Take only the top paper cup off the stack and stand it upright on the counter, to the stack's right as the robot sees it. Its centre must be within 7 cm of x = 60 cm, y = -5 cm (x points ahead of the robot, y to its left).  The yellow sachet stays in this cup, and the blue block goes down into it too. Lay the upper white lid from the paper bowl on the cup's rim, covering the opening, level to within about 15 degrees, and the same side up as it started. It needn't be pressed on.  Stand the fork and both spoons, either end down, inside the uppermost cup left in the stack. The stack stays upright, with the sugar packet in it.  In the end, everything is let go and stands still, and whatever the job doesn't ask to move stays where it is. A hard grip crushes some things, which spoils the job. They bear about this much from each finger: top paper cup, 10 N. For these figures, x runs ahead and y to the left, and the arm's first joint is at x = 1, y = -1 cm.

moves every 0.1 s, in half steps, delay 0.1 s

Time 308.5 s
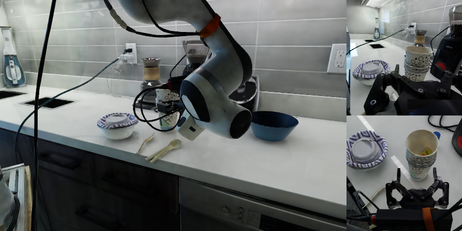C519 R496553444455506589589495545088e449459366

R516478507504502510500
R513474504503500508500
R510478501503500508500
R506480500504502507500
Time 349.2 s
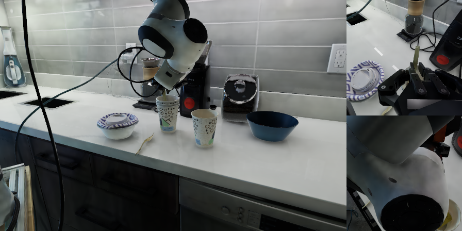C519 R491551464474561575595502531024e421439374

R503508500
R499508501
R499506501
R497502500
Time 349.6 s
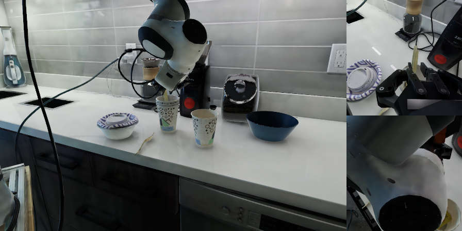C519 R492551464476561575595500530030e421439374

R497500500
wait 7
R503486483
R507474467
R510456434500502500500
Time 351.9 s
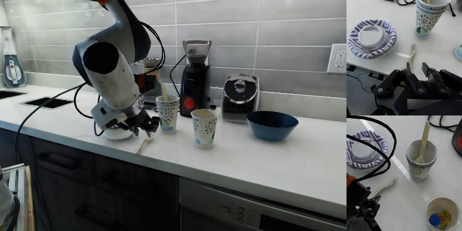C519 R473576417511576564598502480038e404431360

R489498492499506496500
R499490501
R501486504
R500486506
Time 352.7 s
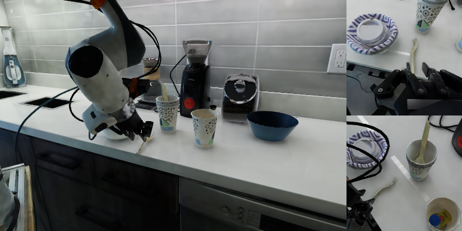C519 R471577416515577563597500476038e403431360

hold
hold
hold
hold
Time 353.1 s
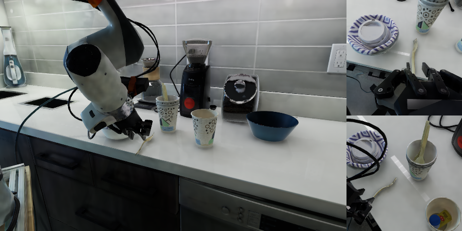C519 R470576416515576563597500476038e402431359

hold
hold
hold
hold
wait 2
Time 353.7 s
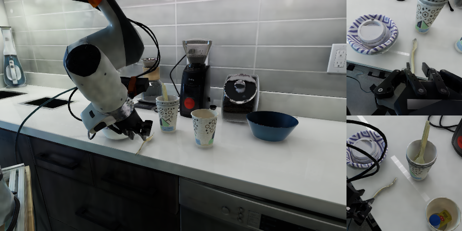C519 R470576415516576563597500476038e402431359

R503522511
R506536517
R507544518
R510548521
R513546524
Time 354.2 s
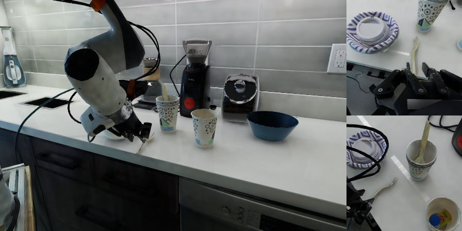C519 R470579416516577562597499476038e404432361

R514542525
R513536524
R514532523
R511526520
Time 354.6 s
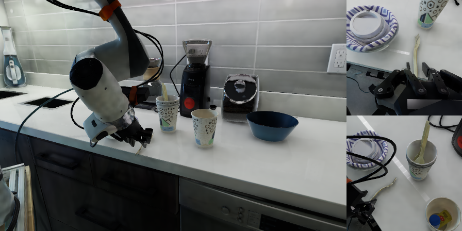C519 R470584417516577562597499476038e409433365

R511524520
R508524520
R508522520
R508518517501498501462
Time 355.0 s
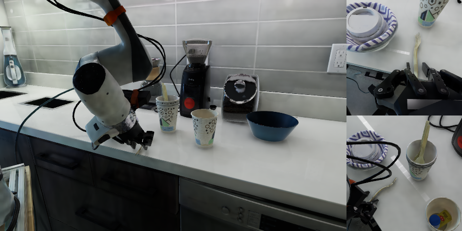C519 R471586418516577562597499476038e412434367

R507514516501498501462
R507512516501498501465
R506512511501498501474
R504512510501498501484
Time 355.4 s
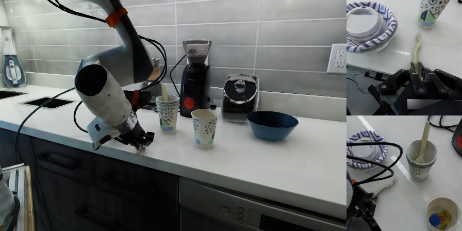C519 R471587419516577562597499476007e413435368

R503512508501498501493
R501512504
R499512501
R497512500
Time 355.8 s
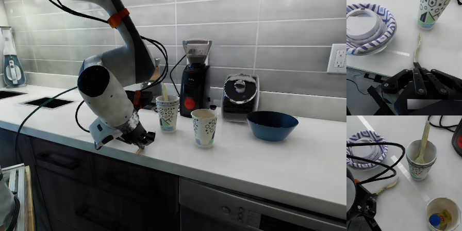C519 R472587420516576563597499477003e414435369

R496512499
R496512499
R496512499
R496512499
R496512499
R496512499
R496512499
R496512499
R496512499
R496512499
R496512499
R496512499
R496490499
R496470499
R500422508490478487498
R506376520482458470498
R514346534475442455498
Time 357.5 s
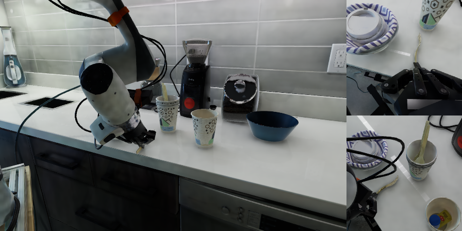C519 R472585421513577562599497484002e412434367

R517332542473434445498
R517344545473428439498
R518362541472426438498
R521382535469426438498
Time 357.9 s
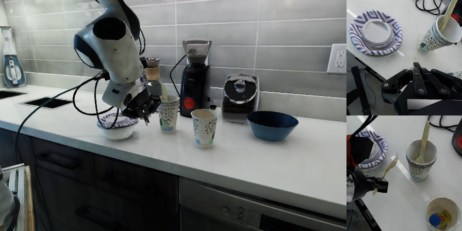C519 R477564429512582556593472522002e398430360

R527396535469426438498
R534404540469426438498
R541406541470424436498
R548410540470422436498
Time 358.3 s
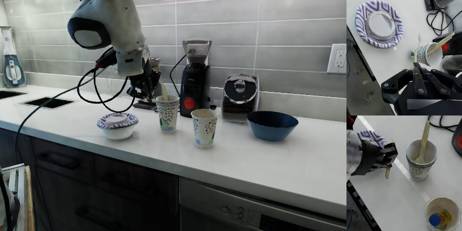C519 R480550436516586548564454561002e391429355

R554412537470422436498
R557414534470422436498
R557416534469420435498
R555420535469420435498
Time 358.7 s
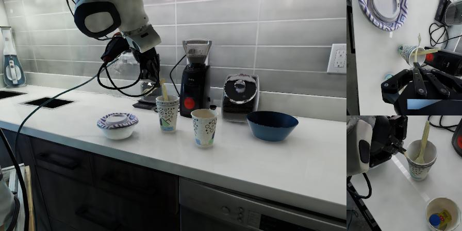C519 R486539443524587544518452586002e389429356

R554424537469420435498
R554432540469420435498
R555440541467418436498
R554454542470422439498
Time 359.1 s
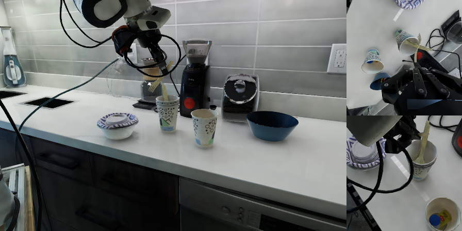C519 R493529449533584542468468589002e390430356

R552464547470426442498
R544474541479442453498
R535482535483456463498
R524486524490472476498
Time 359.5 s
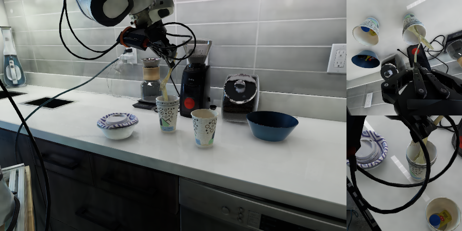C519 R499525455540581544432494573002e394430359

R517486514494484483498
R511484508497492489498
R508482506500496492498
R507482504501496493498
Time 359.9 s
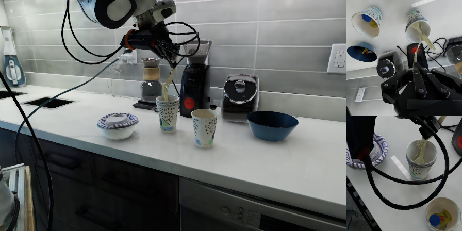C519 R500525456540580544428498569002e395430360

R507482504501498493498
R506486503
R501490501
R500494500
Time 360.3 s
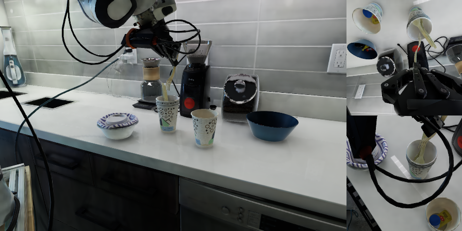C519 R501524457542579545427501568002e396430360

hold
hold
hold
hold
hold
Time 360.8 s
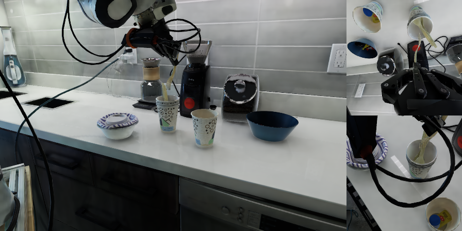C519 R502523457542579545427501568002e396430360

hold
hold
hold
hold
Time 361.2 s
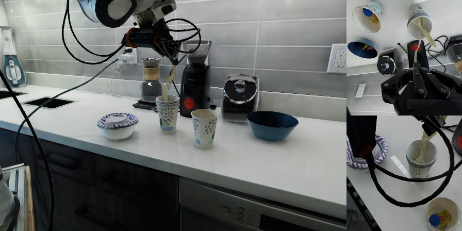C519 R502523457542579545427500568002e395430360

R497502497
R497502497
R497502497
R497502497
R497502497
R497502497
R497502497
R499520499497498503498
R500536500
R501562501496498504498
R506582506494498506498
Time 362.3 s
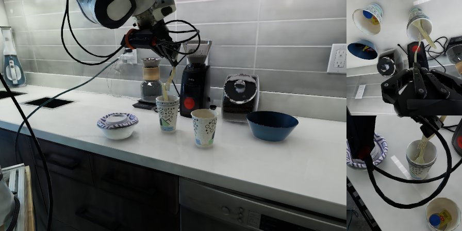C519 R501525456542579544427500568002e396430360

R511592508493500504498
R516596510494500503498
R517594511494500503498
R516588513
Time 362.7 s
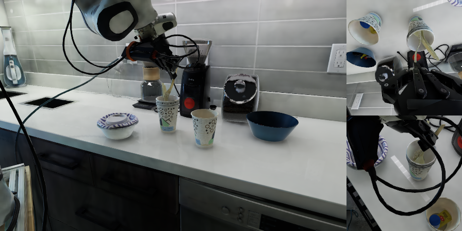C519 R500537456539583541427500568002e401431364

R516570513499498501498
R514554514
R514532514
R517516514
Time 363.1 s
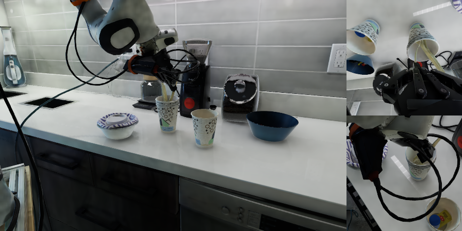C519 R500547455537584540427500568002e406433369

R518508513500500497520
R520504511500500497520
R520504511501500499518
R518506510501500499509
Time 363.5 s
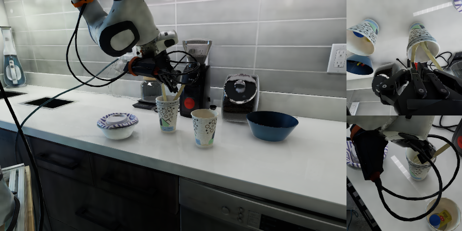C519 R500548456537584540426500568017e407433370

R513506507
R508506503
R503502503
hold
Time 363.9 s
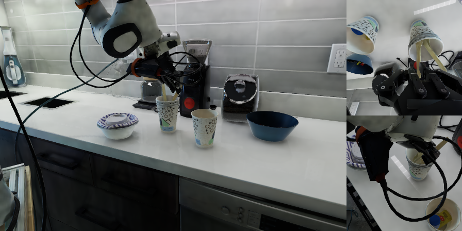C519 R502549457538584540427500568022e408434371

R497496500
R497496497
R497498497
R497498497
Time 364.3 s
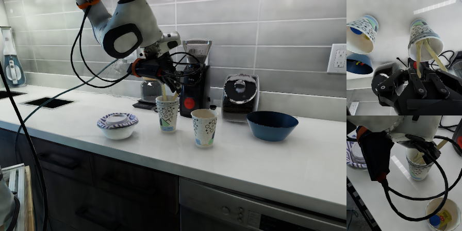C519 R502549458538583540426500568022e409434372

R497498497
R497498497
R497498497
R497498497
R497498497
R497498497
R497498497
R497498497
R497498497
R497500497
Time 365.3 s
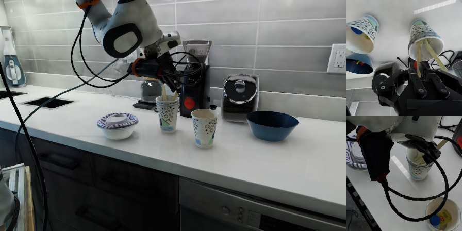C519 R502549458538583540426500568022e409434372

R496502496
R496502496
R497502497
hold
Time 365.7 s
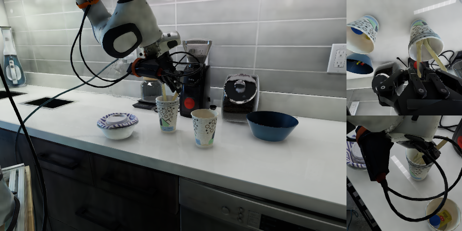C519 R502549457538583540426500568022e408434371

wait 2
R492482492
R483464483
R459440467497500503500
R436422453494498506500
R392448443483492514500
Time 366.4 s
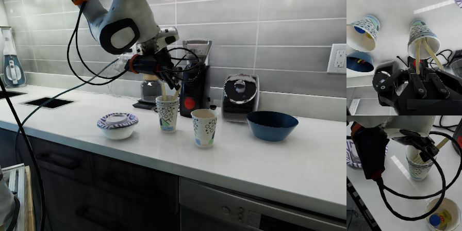C519 R500544456538583541426501567022e404433368

R359480438475488520500
R337526448467484524540
R330558460463482525540
R336582475462482524540
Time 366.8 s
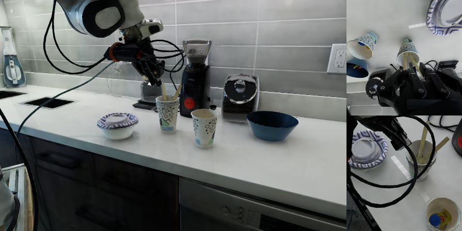C519 R480542449526591533420501560029e391430358

R344592486463482523540
R359592494466482523540
R371590501467484521537
R404572506475488517528
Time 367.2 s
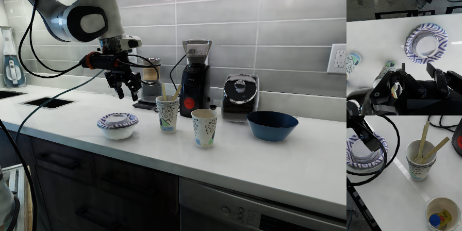C519 R456555447512598519414501551065e387430358

R432558511479492513519
R465536510487496507510
R487518510492500503500
R499506510494502503500
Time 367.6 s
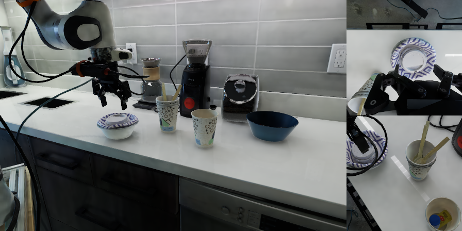C519 R445563446505599510411500546089e389430361

R503502511
R503500511
R503500514
R503500514
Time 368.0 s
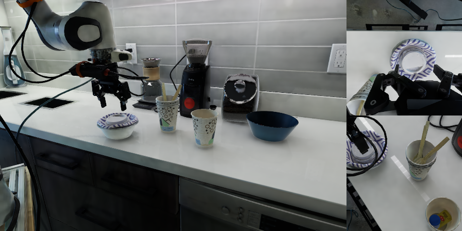C519 R445564446505599509411500546089e390430361

R503500511
R504502507
R503502503
hold
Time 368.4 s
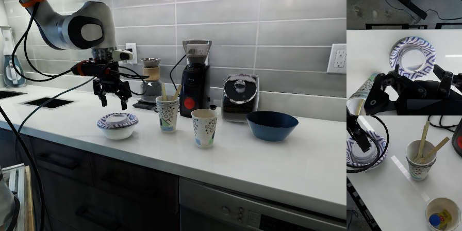C519 R445564448504600508412500547089e391430362

hold
hold
hold
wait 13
R499500496
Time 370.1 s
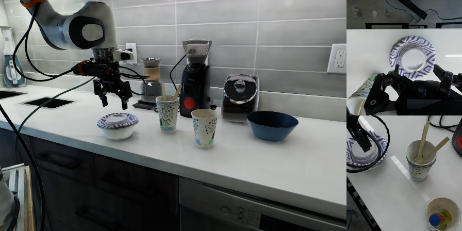C519 R445564448504600508412500547089e391430363

R499500496
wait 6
R500520503501500499500
R501540504503500497500
R504558507
